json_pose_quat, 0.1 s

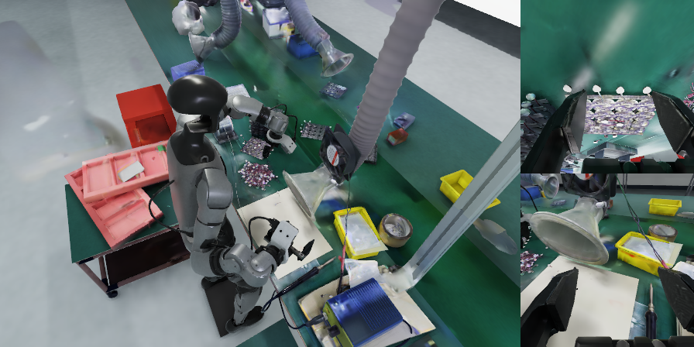R 171 -279 162, 89 39 -25, 39 -92 -3, 80. L 311 174 13, -12 20 -97, -82 -58 -2, 65. Camera -109 -632 892, 28 60 -74, 90 -43 0
{"right": {"position": [0.171, -0.279, 0.162], "rotation": [0.134, -0.777, -0.150, -0.597], "gripper": 0.080}, "left": {"position": [0.311, 0.174, 0.013], "rotation": [0.062, -0.882, 0.456, 0.103], "gripper": 0.065}}

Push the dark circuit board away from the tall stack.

{"right": {"rotation": [0.135, -0.776, -0.151, -0.597]}, "left": {"position": [0.301, 0.174, 0.008], "rotation": [0.052, -0.881, 0.457, 0.110], "gripper": 0.066}}
